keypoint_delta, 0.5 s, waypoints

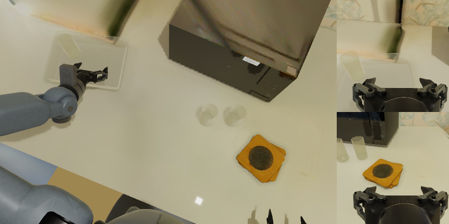R 395 972 -71, 17 61 78, 98 1 -22, 103. L -288 961 472, 13 66 74, 98 1 -17, 103. Camera 1119, 0 96 28, 100 0 0

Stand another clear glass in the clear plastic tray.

L640503411552500430577502521
